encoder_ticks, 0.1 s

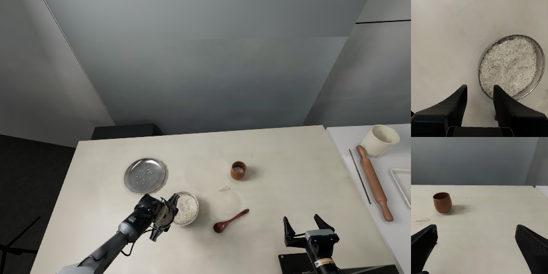R joints 3 0 -1 1 23 2, 175 -290 171, 96 2 -27, 1 -100 -2, 100. L joints -24 79 -48 0 51 -90, 229 162 110, 18 -9 -98, 84 -51 20, 33. Camera -45 33 914, 63 -2 -78, -6 -100 -2
2083,2044,2038,2060,2306,2070,100,1776,2949,1505,2053,2634,1024,33

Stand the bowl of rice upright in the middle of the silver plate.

2083,2044,2038,2060,2306,2070,100,1777,2954,1507,2053,2624,1020,34
